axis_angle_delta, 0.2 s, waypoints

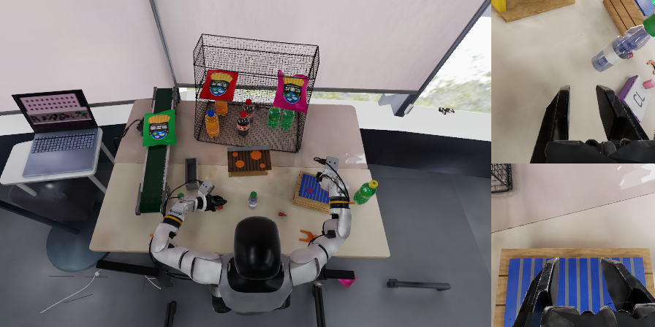R 399 -311 102, 55 -17 -82, -29 -96 1, 42. L 311 115 63, 34 -78 -53, -64 -60 48, 25. Camera -146 44 1126, 51 -2 -86, -1 -100 2

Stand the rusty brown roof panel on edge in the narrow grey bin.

right position: 0.0 0.0 0.0; gripper: 4.3
left position: 0.4 -1.0 0.7; rotation: -0.81 0.32 0.49 12.4; gripper: 2.6
